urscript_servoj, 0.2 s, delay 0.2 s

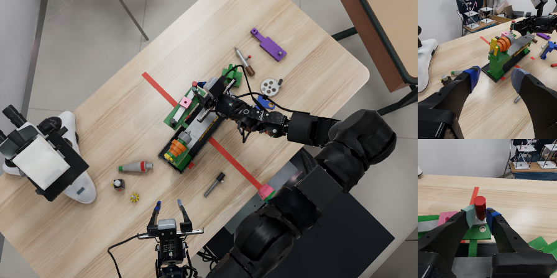R joints 19 8 -35 61 25 -21 8, 425 -52 133, 93 12 -35, 12 -99 -2, 15. L joints 12 -88 52 93 -51 -7 -58, 219 238 220, 76 -61 -24, -63 -78 0, 44. Camera 67 239 1402, 17 -16 -97, -69 -72 0
servoj([0.3277, 0.1341, -0.6152, 1.0607, 0.4345, -0.3691, 0.1362]) # right
rq_move(218) # right
servoj([0.2096, -1.5272, 0.9045, 1.6179, -0.8925, -0.1305, -1.0039]) # left
rq_move(143) # left

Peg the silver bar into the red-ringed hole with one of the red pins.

servoj([0.3563, 0.1262, -0.6431, 0.9730, 0.4643, -0.3520, 0.2004]) # right
rq_move(255) # right
rq_move(142) # left
